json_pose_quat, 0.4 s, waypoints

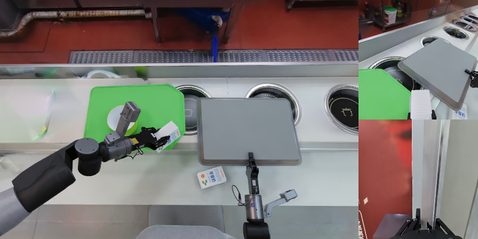R 332 -244 134, 100 -3 6, 6 0 -100, 8. L 394 77 224, 41 -72 -56, -77 -60 22, 35. Camera 140 9 949, 39 1 -92, -2 -100 -2
{"right": {"position": [0.332, -0.244, 0.134], "rotation": [0.506, -0.477, 0.493, -0.522], "gripper": 0.008}, "left": {"position": [0.394, 0.077, 0.224], "rotation": [0.287, 0.815, -0.341, 0.370], "gripper": 0.035}}

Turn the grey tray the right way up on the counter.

{"right": {"position": [0.332, -0.244, 0.135], "rotation": [0.508, -0.476, 0.493, -0.523], "gripper": 0.000}, "left": {"position": [0.311, 0.074, 0.165], "rotation": [0.337, 0.711, -0.507, 0.353], "gripper": 0.000}}
